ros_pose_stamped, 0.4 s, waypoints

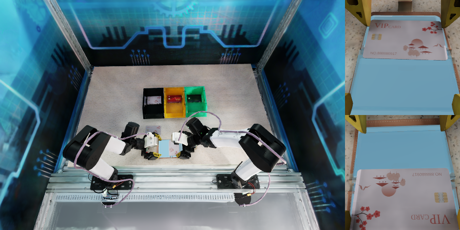R 173 -19 26, -1 68 -73, 100 0 -1, 84. L 173 79 20, 2 -88 -48, -100 -2 0, 80. Camera -166 0 942, 50 1 -86, 0 -100 -1
right_pose: {position: {x: 0.1725, y: -0.0189, z: 0.0259}, orientation: {x: -0.659, y: -0.657, z: -0.256, w: 0.262}}
right_gripper: {position: 0.0842}
left_pose: {position: {x: 0.1732, y: 0.0785, z: 0.0201}, orientation: {x: 0.615, y: -0.602, z: 0.364, w: 0.355}}
left_gripper: {position: 0.0797}

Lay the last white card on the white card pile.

right_pose: {position: {x: 0.1727, y: -0.0286, z: 0.0271}, orientation: {x: -0.652, y: -0.664, z: -0.259, w: 0.258}}
right_gripper: {position: 0.0809}
left_pose: {position: {x: 0.1683, y: 0.0850, z: 0.0077}, orientation: {x: 0.637, y: -0.598, z: 0.338, w: 0.350}}
left_gripper: {position: 0.0799}
